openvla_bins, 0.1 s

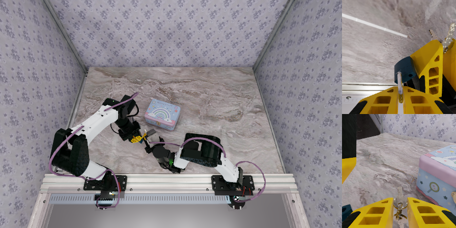R -121 104 956, -52 -67 53, 85 -47 25, 13. L -162 123 905, 36 65 68, 86 -51 3, 4. Camera 945, 0 -50 -86

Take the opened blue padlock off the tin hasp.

128 128 127 128 128 128 0 128 122 131 124 127 121 0
